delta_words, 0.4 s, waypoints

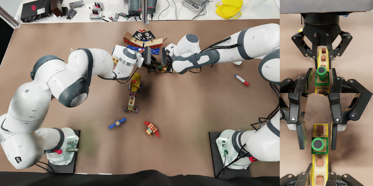R 159 927 492, -25 97 0, 4 1 100, 31. L 105 889 494, 84 54 -4, -5 0 -100, 42. Camera 946, -4 95 32, 100 4 0

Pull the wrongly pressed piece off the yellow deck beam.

R right 0 close 31 L right 2 down 4 ccw 1 tipleft 1 close 42
